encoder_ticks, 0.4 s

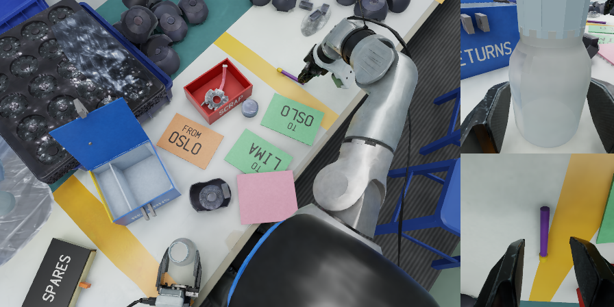R joints -59 -92 103 38 -94 -25 -43, 188 -443 44, 25 1 -97, -2 100 0, 35. L joints -16 65 -84 12 -38 -68 -5, 177 79 38, 50 -87 -3, -87 -50 0, 55. Camera 102 10 690, 18 -25 -95, -82 -57 0
1378,997,3219,2484,976,1763,1557,35,1864,2786,1094,2189,1618,1274,1996,55

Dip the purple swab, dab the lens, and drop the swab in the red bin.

1449,1070,3222,2558,1024,1826,1562,35,1864,2786,1094,2189,1618,1274,1996,40
